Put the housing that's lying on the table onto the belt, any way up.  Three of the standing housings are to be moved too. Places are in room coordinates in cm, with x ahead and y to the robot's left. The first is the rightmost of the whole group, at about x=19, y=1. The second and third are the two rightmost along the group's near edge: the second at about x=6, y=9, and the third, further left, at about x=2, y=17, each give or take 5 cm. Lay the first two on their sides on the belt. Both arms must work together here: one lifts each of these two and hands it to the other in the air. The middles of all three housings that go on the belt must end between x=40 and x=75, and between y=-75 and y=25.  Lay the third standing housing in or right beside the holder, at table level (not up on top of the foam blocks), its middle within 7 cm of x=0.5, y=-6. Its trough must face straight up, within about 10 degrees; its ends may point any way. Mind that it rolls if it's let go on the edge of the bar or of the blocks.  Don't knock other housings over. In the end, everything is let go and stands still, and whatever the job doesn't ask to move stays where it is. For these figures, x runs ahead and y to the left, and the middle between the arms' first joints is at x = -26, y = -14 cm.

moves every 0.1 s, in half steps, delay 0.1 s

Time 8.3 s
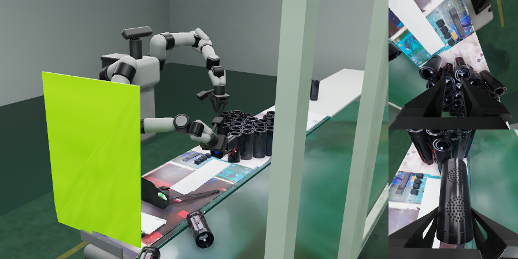C520 R541676648560564548570488429063e424638646 L532655727499600502461498592032e505577810

R583502325508590486490e550526525
R557514325508590490490e552524526
R528532334510588498490e551522528
R500550355514582504490e551520530
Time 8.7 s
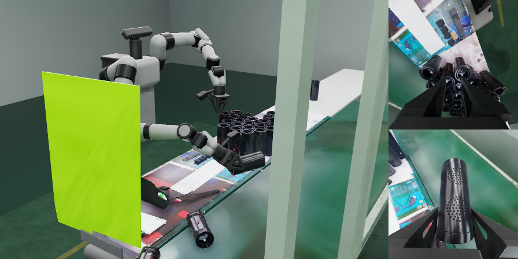C520 R550681615579561510520490402063e432642650 L532655727499600502461498592032e505577810

R479560388514572508490e545516527
R469566418512562512490e539512525
R466562447512550512490e534510523
R474546470509536510490e525506517
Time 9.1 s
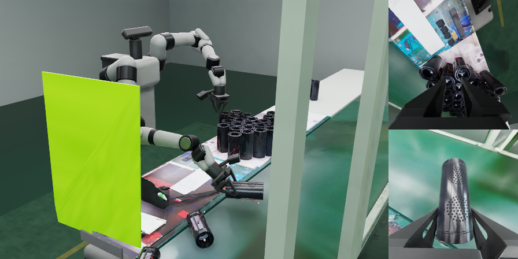C520 R542696596570568480475498403063e439644655 L532655727499600502461498592032e505577810

R486522486507520505490e517502511
R500498494503508499490e509500504
R506484492
R506484492
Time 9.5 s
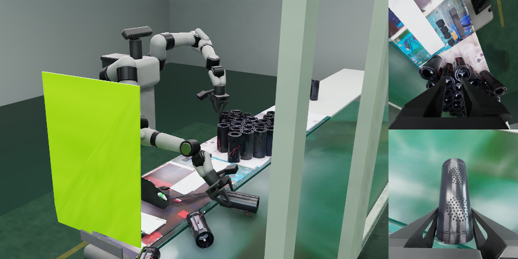C520 R539701596565572477466500406063e442645657 L532655727499600502461498592032e505577810

R506484492
R506484492
R506484492
R506484492
R505486493
R506488496
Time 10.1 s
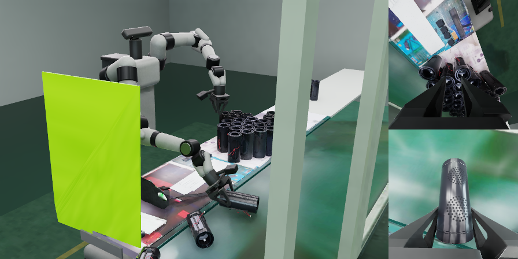C520 R540701595566572476466500406063e442645657 L532655727499600502461498592032e505577810

R505490498
R503492497
R503492497
R503496497
R503500497
R503504499
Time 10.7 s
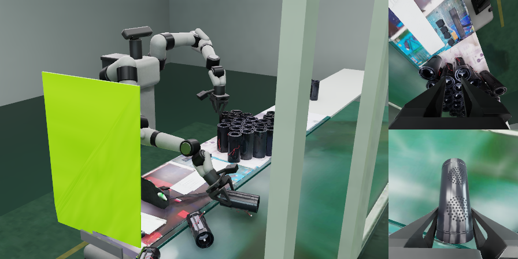C520 R540700595566571476466500406063e442645657 L532655727499600502461498592032e505577810

R501506498
R501506498
R501508498
R501506498
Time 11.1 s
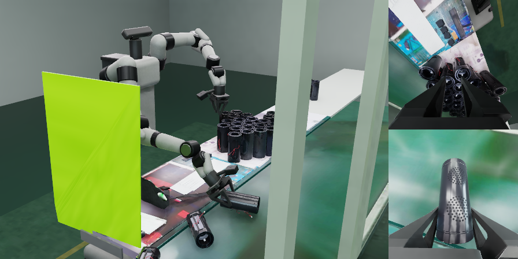C520 R540702595566571476466501406063e442645657 L532655727499600502461498592032e505577810

R501506498
R503504499
R501504498
R503504499
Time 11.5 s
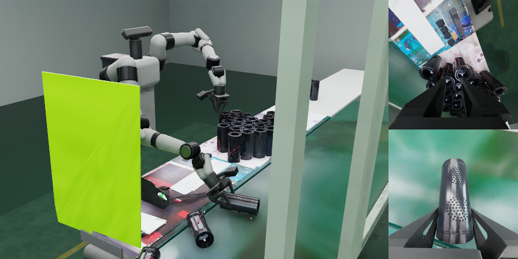C520 R540704595566571476465501406063e443645658 L532655727499600502461498592032e505577810

R502506496
R503508499
hold
R503502499
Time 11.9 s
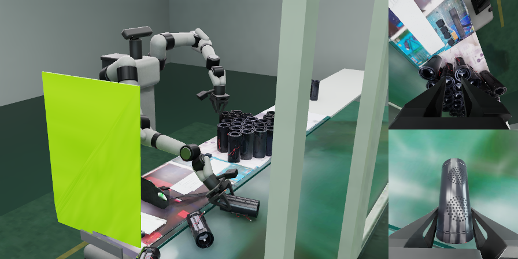C520 R540706595566571476465500406063e444645658 L532655727499600502461498592032e505577810

R503502499
R503506499
R503508499
R502504501
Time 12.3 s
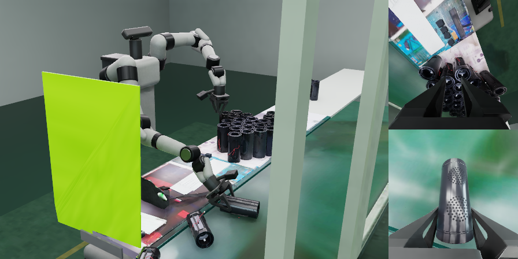C520 R540706594567570475465500406063e444645658 L532655727499600502461498592032e505577810

R499508502
R499512502
R499514502
R500500500500500500490
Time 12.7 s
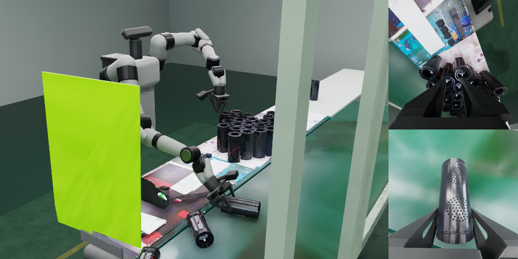C520 R541707594567570475465500406063e445644658 L532655727499600502461498592032e505577810

R500500500
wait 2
L502500496498498499500e501500498
L506504490498492499500e507504494
L513508479496482500500e516512487
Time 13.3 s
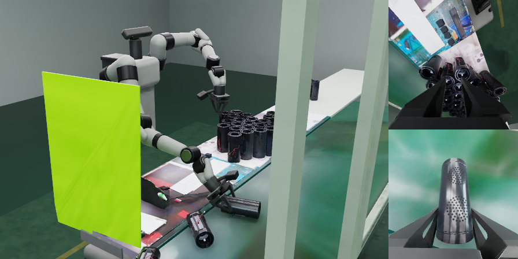C520 R541707594567570475465500406063e445644658 L532656727499600502459498591032e506578809

L520514467493476501500e524518479
L525518461491470501500e529522471
L527520457492464499500e532526465
L525522454494460500500e533530462
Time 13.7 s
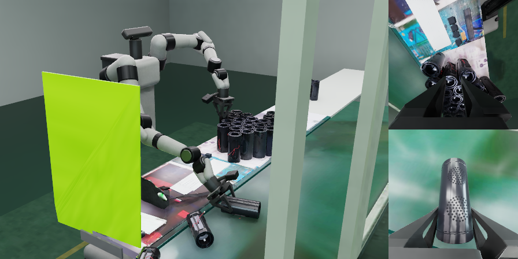C520 R541707594567570475465500406063e445644658 L538659720499600497436502577032e511582803

L525526456496460500500e535534458
L522528462496458500500e531536457
L517528468498458499500e528536458
L513528475500460500500e525534456
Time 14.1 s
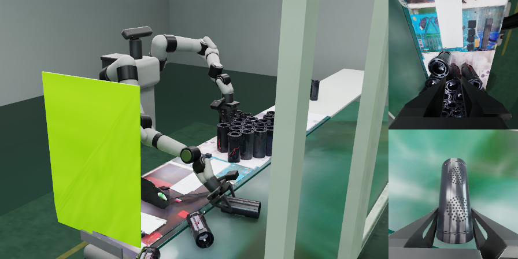C520 R541707594567570475465500406063e445644658 L543665715500600496416503554032e517588795

L507526479502464501500e522532457
L502524484504468500500e518530462
L501518487504474500500e514526467
L498514490502482501500e510520476
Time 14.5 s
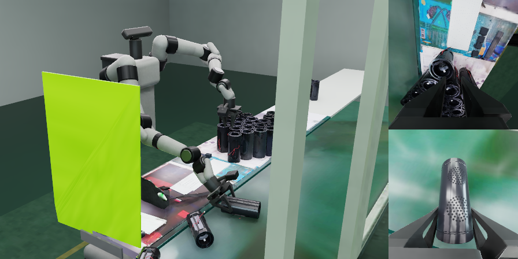C520 R541707594567570475465500406063e445644658 L543669713500600499406500535032e520593789

L499508493502490501500e506512485
L502504496e503506493
L502500496
hold
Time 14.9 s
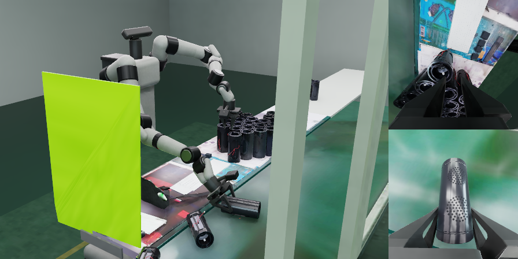C520 R541707594567570475465500406063e445644658 L543670712500600500405500532032e521595787

hold
hold
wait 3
L503512499
L507522499
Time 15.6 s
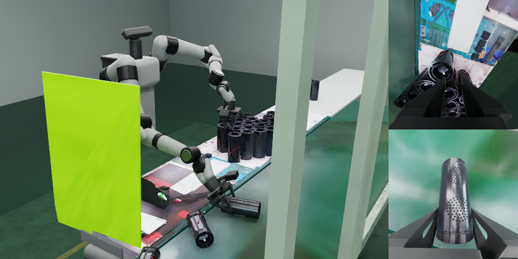C520 R541707594567570475465500406063e445644658 L544671712500600500405500531032e521596787

L510530498
L506522496
L504524495
L502526494
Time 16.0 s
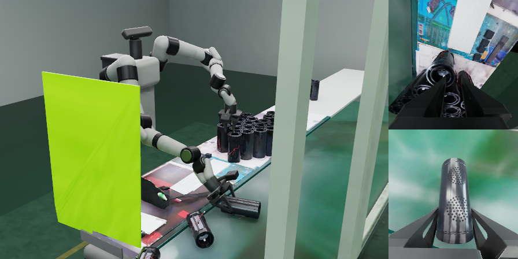C520 R541707594567570475465500406063e445644658 L545675712499600500405499531032e521598786

L502532496
L501520498
R500500500500500500521 L499508497499502497468
R500500500500500500521 L502502496499502497468
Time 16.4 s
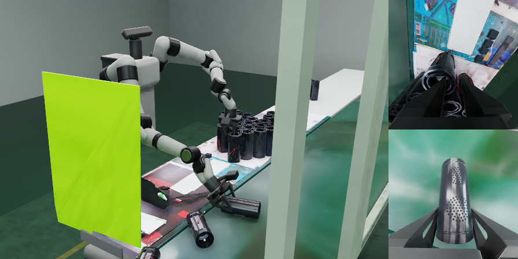C520 R541707594567570475465500406071e445644658 L545679712499600500405499531017e522601786

R500500500500500500520 L502500496499500497482
L500498496499502497486
L499500497499502497486
L502500496499502497486
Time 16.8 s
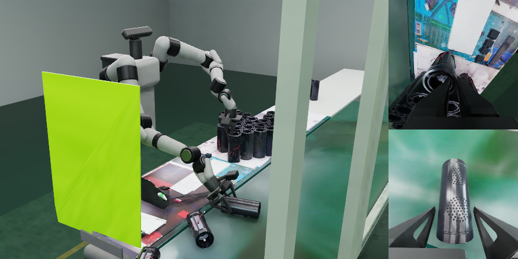C520 R541706594568569475465500406082e442646658 L545679712499600500405499531015e521600786

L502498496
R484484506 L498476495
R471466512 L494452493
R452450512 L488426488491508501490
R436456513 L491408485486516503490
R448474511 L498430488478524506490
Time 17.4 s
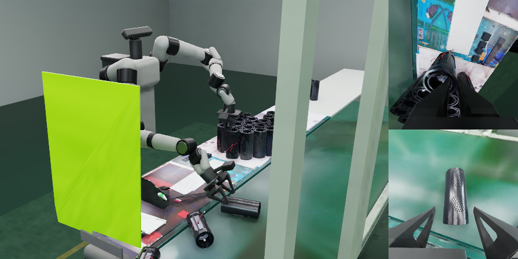C520 R535695597569569476466500406082e434650657 L543667709497600494408500539014e520595790

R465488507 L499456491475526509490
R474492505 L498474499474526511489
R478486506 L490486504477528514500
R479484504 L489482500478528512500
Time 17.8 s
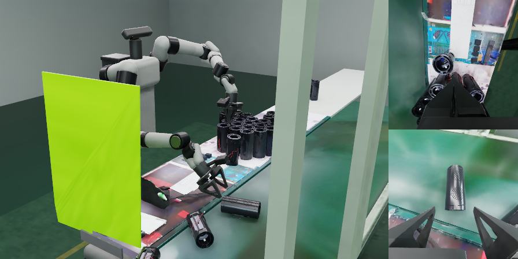C520 R531692599568569476466500406082e429652657 L543660708489597478416503555000e518592797

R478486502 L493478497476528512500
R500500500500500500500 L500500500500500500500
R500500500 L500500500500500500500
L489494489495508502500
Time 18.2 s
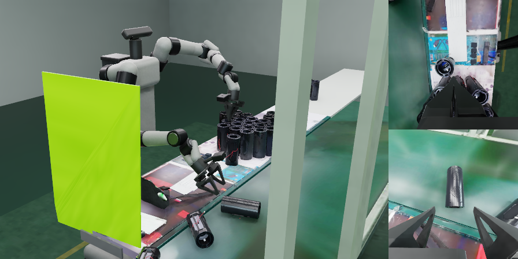C520 R529691598568569475465500406082e427653656 L542660707484595474421503561000e516592801

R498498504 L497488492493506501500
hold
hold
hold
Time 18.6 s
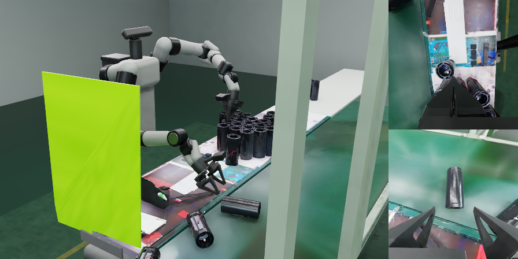C520 R530689599568569475466500406082e427652656 L542658706483594471423505563000e516592801

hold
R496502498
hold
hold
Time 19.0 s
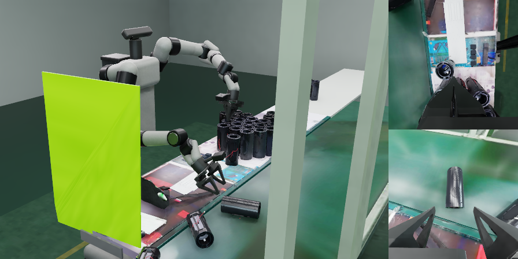C520 R529690599568569475466500406082e427652656 L542658706483594471422505563000e516592801

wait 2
L498506499505496498532
L499512497510490496532
L497518492513486495525
L496518488513486495506
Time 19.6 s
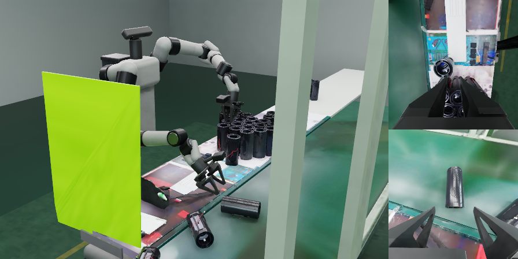C520 R529690599568569475466500406082e427652656 L542661707486596477417501556031e517593799

L501516487512488492500
L503510488507492494500
L506510492507492494500
L507512494509488493500
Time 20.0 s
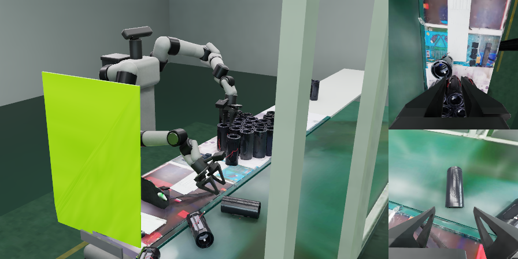C520 R529690599568569475466500406082e427652656 L542663706490598482414500551031e519594794

L503514493509488493500
L502510490507492494500
L505510493507492494500
L504506495506494496500
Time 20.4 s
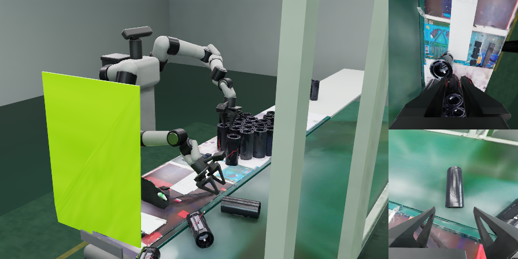C520 R529690599568569475466500406082e427652656 L542666705493599488410499545031e520595790

L503506493504494495500
L505506493506494496500
L504510495506494496500
L502508494506494496500
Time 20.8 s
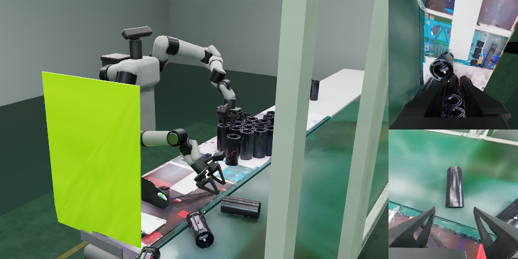C520 R529690599568569475466500406082e427652656 L542667705495600492409499541031e521596787

L502508494506492496500
L504508495506492496500
L504508495506494496500
L504508495507494494500
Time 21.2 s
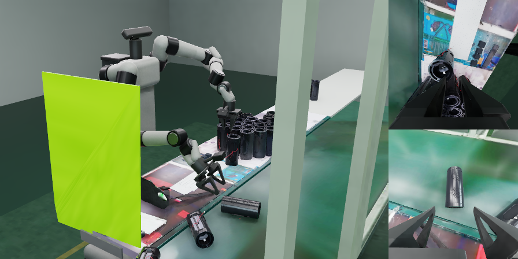C520 R529690599568569475466500406082e427652656 L542669704497600496406499535031e522597782

L502508494507492494500
L503508493506492496500
L505504493503496497500
L503502497
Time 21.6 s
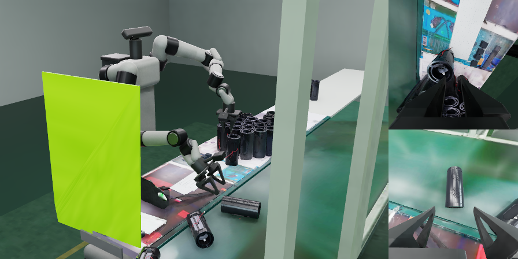C520 R529690599568569475466500406082e427652656 L542671704499600500405499531031e522598780

hold
hold
hold
hold
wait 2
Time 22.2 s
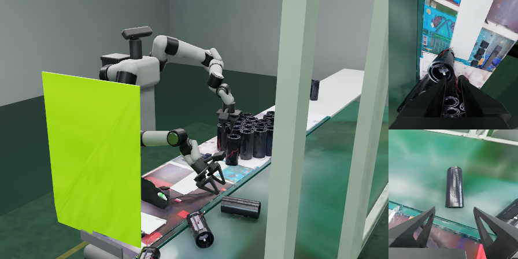C520 R529690599568569475466500406082e427652656 L542671704499600500405500531031e523599779

L504510500
L506522500
L506532500
L500524500
L498522499
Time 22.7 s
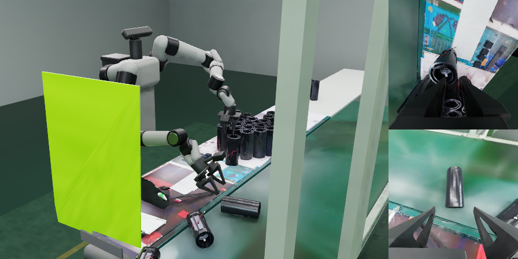C520 R529690599568569475466500406082e427652656 L543675704500600500405500531031e523600779

L500526500
L501530498
L497522501500500500469
L498508499500502500469
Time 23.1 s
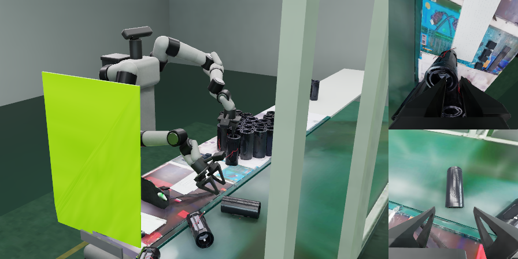C520 R529690599568569475466500406082e427652656 L543679704501600500405501531017e523602778

L499500497500502500482e499492497
L501500498500500500485
L498502499499500502485
L500502500499500502485
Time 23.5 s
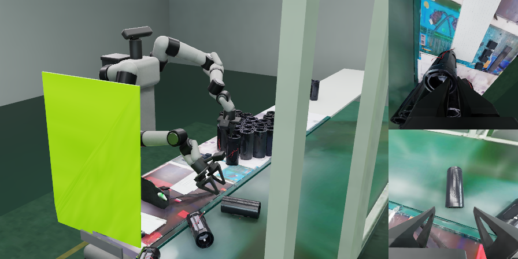C520 R529690599568569475466500406082e426653656 L543679704501600500405501531016e523602778

R487484505 L497478497
R472466510 L492456494
R456448512 L490428492492508503490
R446442510 L492410488485516505490
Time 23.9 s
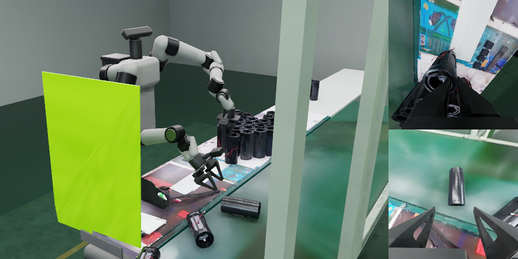C520 R523682602568569476466501406082e422654656 L541671703499600498406499535016e522598781

R459460509 L499428493479522509490
R474480506 L503454497475526509490
R481488505 L500474504475526513490
R483484504 L498480506477526514490
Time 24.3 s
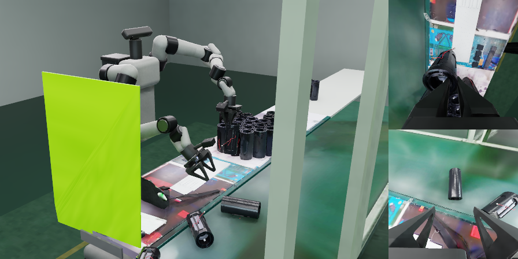C520 R519677603568569476466501406082e417654656 L542662701492598483413502550016e520594789

R484480502 L498476504475528513490
R484482502 L497474501475528513490
R482484501 L499472502475528513490
R482482501 L497474503475528513490
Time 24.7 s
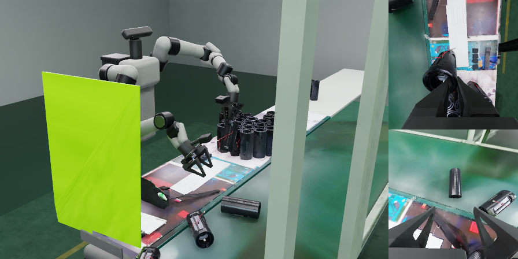C520 R516673604568569476466500406082e415655656 L541657700479593469425505566015e518594797

R483482504 L500474504475526513490
R485482505 L501474503475526513490
R483484504 L502474501475528513490
R481482503 L499474502475528513490
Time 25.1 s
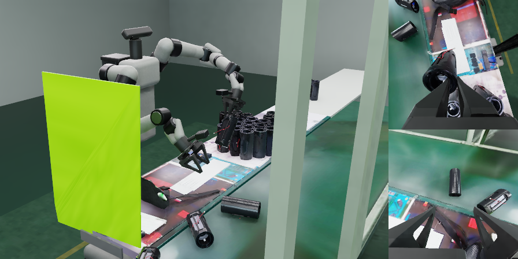C520 R513670605568569475466500406082e414655656 L541652700464583458438512578015e518597801

R483482504 L499474502476528512490
R485482505e484492491 L498474499476528512490
R488486504e485490489 L497478497478522511490
R490490498 L493482495484516508490
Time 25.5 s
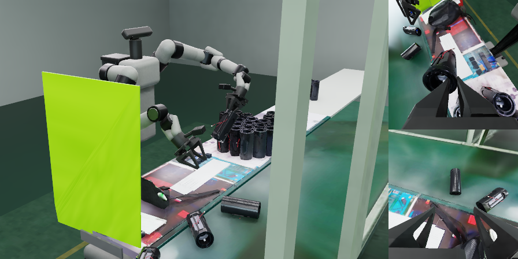C520 R510666606568569476466501406082e412654656 L541648700451574453451521585015e518601801

R494496498 L494488498491510505490
L499490497495504502490
L499490497
R497498497 L499490497
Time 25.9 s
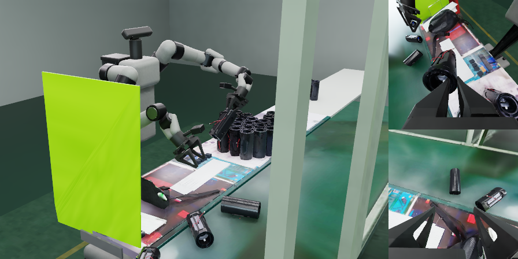C520 R509666607568569476466500406082e411654655 L540648700448571453454523586015e519603800

R497498497 L501490498
L499490497
L500494500
L500494500
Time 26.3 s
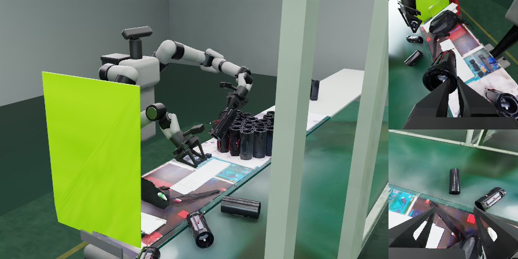C520 R509666606568569475466500406082e411654655 L540647700448571453454523586015e519603800

L500494500
L498496499
L500496500
L500494500
L500496500
L500496500
L500496500
L500496500
L500494500
L500496500
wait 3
R504500502e500500500
R514502508500496496500e500500500
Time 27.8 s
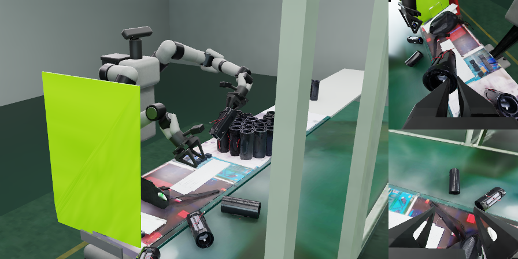C520 R509665606568569475466500406082e411654655 L540647700447571453454524586015e519603800

R529504514501490492500e498500499
R543508527501484487500e496498498
R551514534502480486500e496498498
R555514540503478482500e494498498
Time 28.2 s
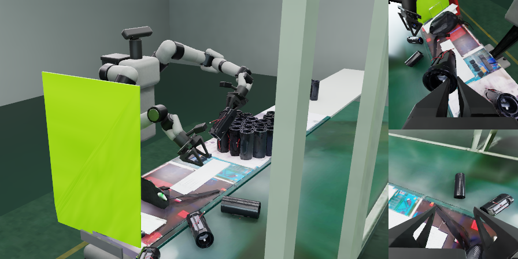C520 R517665611576563483475503403082e410654655 L540647700447570453454524586015e519603800

R557520550504474480500e494498500
R555522560505470478500e492498499
R553522570505468478500e490498498
R547522576503468477500e490496498
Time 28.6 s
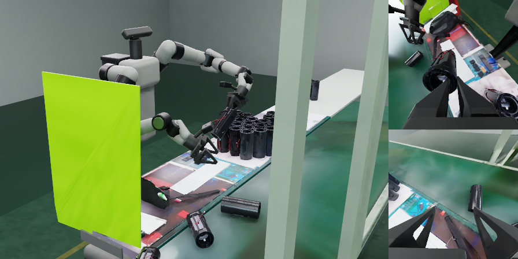C520 R530668626588548504500508400082e408653655 L540647700447570453454524586015e519603800

R542520582504466476500e490496498
R529522586504464476500e489496500
R517524589505464476500e487496499
R507524594505464476500e487496499
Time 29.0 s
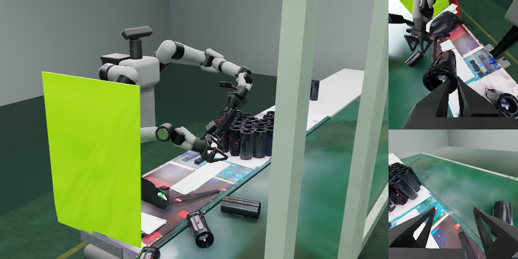C520 R536670644591530528527509404082e406652654 L540647700447570453454524586015e519603800

R497522592505466476500e487496499
R487522590505468476500e487496499
R478520584505468478500e489496500
R470520578504470480500e489496500
